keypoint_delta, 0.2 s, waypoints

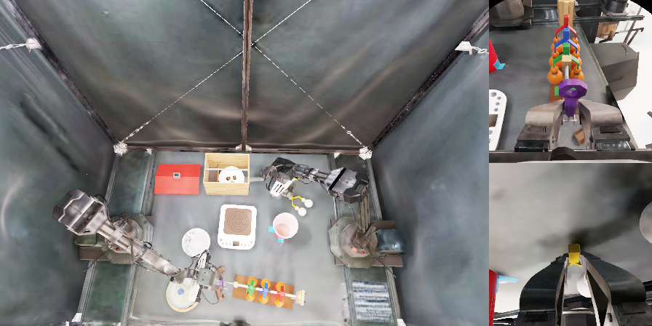R 227 1215 422, 34 90 -28, 64 0 77, 9. L -59 1091 53, 79 58 -20, -21 -5 -98, 14. Camera 1233, 2 90 43, 100 -2 0

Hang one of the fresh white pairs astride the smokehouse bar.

R499500501507500506495500492 L505505502503503518497501492
